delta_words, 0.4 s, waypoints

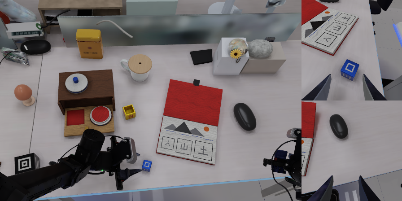R 431 695 233, 10 77 64, 99 0 -15, 39. L 13 817 240, 87 47 12, 19 -9 -98, 50. Camera 865, 6 86 50, 100 -7 0

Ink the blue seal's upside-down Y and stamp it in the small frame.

R right 0 tipaway 0 open 1 L right 5 up 2 near 10 tipnear 5 ccw 29 tipleft 9 close 1
